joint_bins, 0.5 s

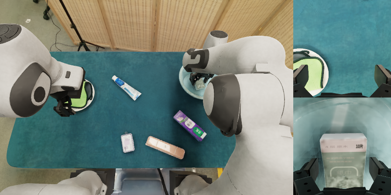R joints 5 33 -11 -114 3 137 -69, 562 -317 29, -17 -5 -98, 29 -96 0, 65. L joints 0 -40 0 -154 0 112 44, 323 249 301, -3 0 -100, -100 -2 3, 85. Camera 128 -23 853, 37 1 -93, 4 -100 0

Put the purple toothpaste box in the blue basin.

132 89 125 117 120 101 133 216 128 128 128 128 128 128 128 255
